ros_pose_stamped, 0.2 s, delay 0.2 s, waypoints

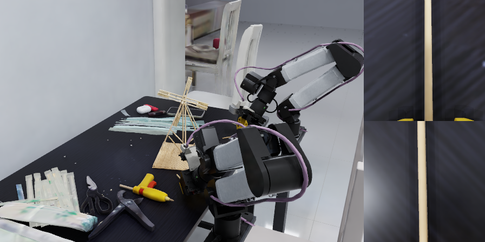R 162 -242 13, 36 42 -83, 76 -65 0, 25. L 165 174 13, 57 -40 -72, -58 -82 0, 20. Camera -256 1015 625, 43 -81 -40, -88 -47 0
right_pose: {position: {x: 0.1616, y: -0.2421, z: 0.0131}, orientation: {x: -0.868, y: -0.401, z: -0.266, w: 0.121}}
right_gripper: {position: 0.0247}
left_pose: {position: {x: 0.1650, y: 0.1745, z: 0.0127}, orientation: {x: 0.883, y: -0.281, z: 0.359, w: 0.115}}
left_gripper: {position: 0.0200}

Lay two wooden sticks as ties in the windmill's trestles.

right_pose: {position: {x: 0.1591, y: -0.2435, z: 0.0114}, orientation: {x: -0.871, y: -0.400, z: -0.258, w: 0.124}}
right_gripper: {position: 0.0248}
left_pose: {position: {x: 0.1692, y: 0.1745, z: 0.0119}, orientation: {x: 0.885, y: -0.279, z: 0.356, w: 0.115}}
left_gripper: {position: 0.0216}
